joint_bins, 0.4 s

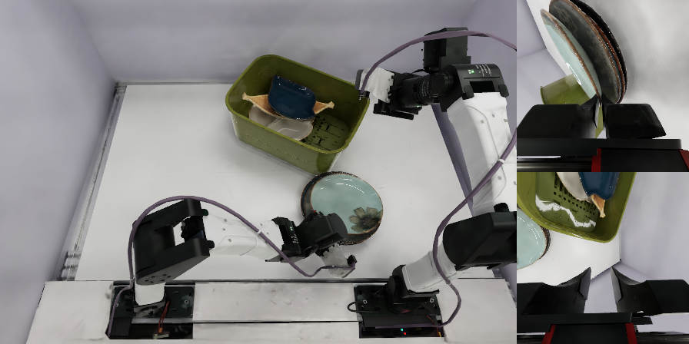R joints 2 92 104 -63 -16 -80, 407 -278 292, 58 29 -76, 81 -14 57, 41. L joints -75 109 65 -4 -18 73, 197 -128 65, 45 -54 -71, -43 56 -70, 5. Camera -108 43 854, 49 0 -87, -1 -100 0

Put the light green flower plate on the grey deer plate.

128 128 128 128 128 128 115 130 132 138 102 134 125 50
